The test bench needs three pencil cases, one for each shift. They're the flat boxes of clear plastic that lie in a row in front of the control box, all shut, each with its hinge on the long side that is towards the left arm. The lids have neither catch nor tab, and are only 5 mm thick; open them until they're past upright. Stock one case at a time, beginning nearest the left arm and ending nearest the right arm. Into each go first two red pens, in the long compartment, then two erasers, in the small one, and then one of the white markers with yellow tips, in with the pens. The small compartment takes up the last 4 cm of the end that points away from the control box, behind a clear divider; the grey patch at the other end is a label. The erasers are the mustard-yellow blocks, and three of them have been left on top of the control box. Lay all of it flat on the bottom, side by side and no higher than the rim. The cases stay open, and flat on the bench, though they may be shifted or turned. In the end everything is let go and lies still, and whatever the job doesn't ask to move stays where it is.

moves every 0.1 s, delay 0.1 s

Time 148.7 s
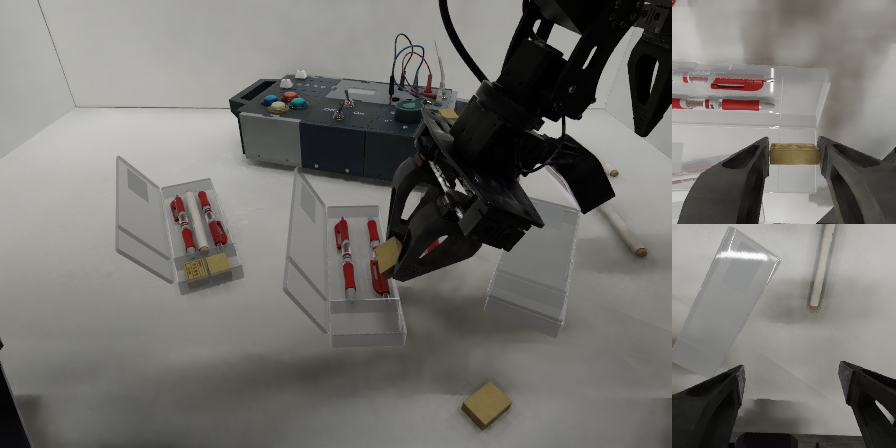C536 R578538343497600500600503506069 L509563315458591499501500400032

L498520493499501504490
L500516494500501503490
L500513494500502503490
L500511494
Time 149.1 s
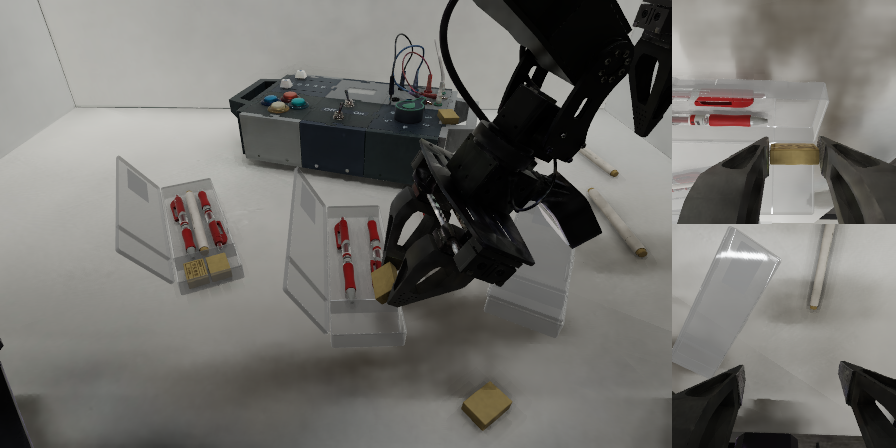C536 R578538343497600500600503506069 L508568314455589498500498400032

L500510495
L500511495
L500511495500501502490
L499508496
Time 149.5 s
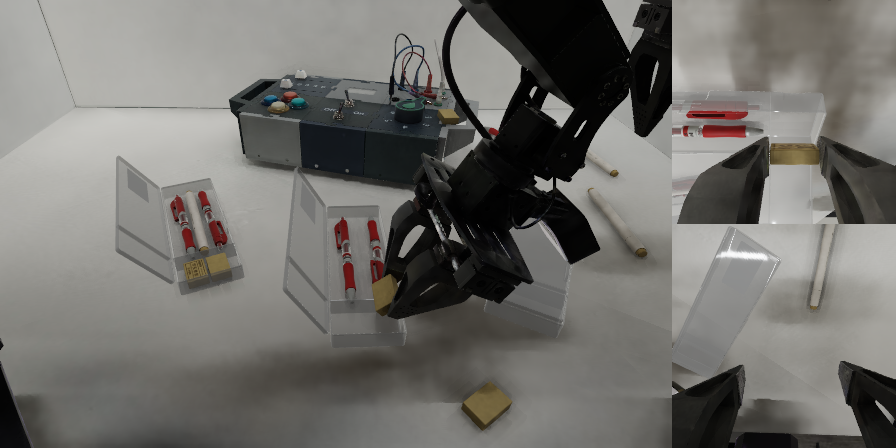C536 R578538343497600500600503506069 L509571313454589498500498400032

L499505497
L499503497
L499503497
L499503497
L499503497
L499501498
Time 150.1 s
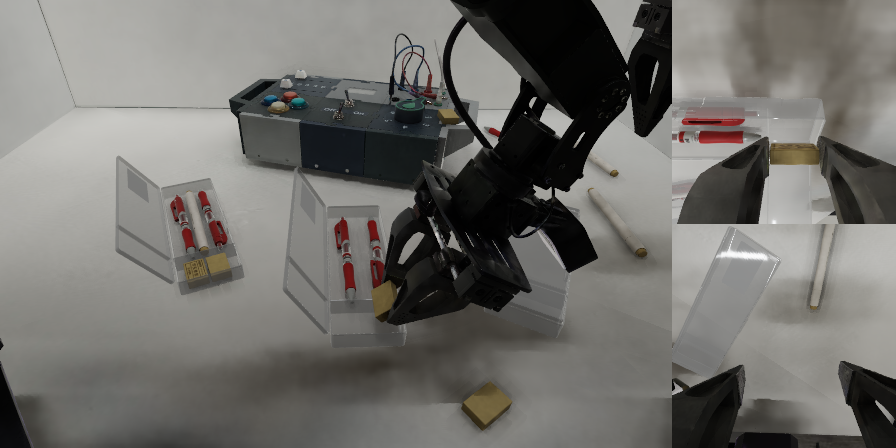C536 R578538343497600500600503506069 L508572313453588498500498400032

hold
hold
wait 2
L497502500500500502490
L495503501500499504490
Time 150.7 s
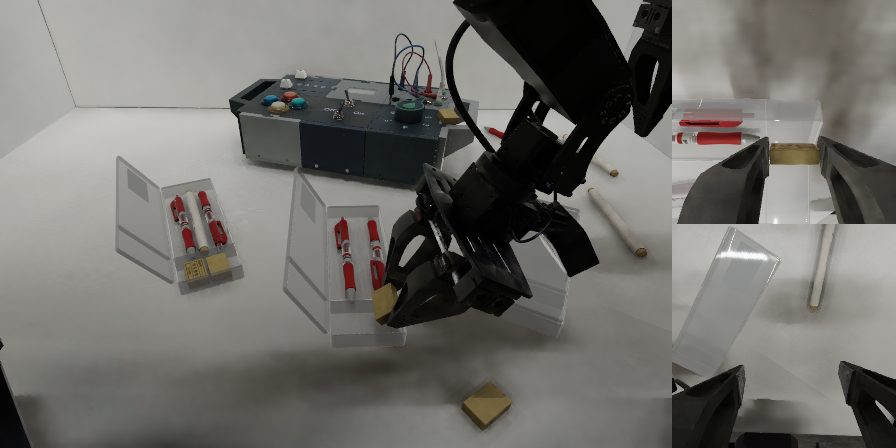C536 R578538343497600500600503506069 L508572313453588499499498400032

L496503501500499504490
L498503501
L499504501
L500503501
